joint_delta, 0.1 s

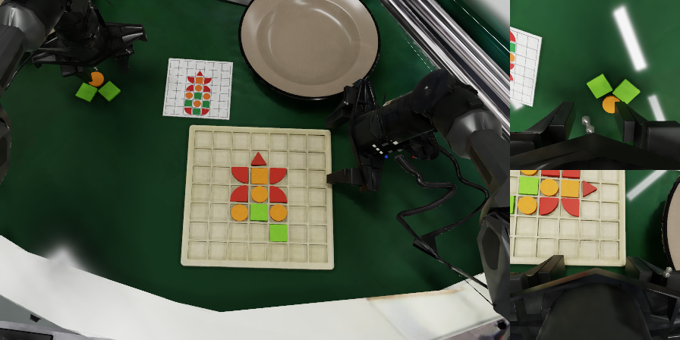R joints 11 119 -75 36 51 71, 371 -119 35, 2 47 -88, 99 12 9, 76. L joints -4 126 -98 -6 64 -24, 447 247 47, 10 -9 -99, -37 92 -12, 44. Camera -7 -1 865, 37 0 -93, 12 -99 5

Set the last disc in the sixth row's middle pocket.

R498499493523527502499 L502494481532513520499
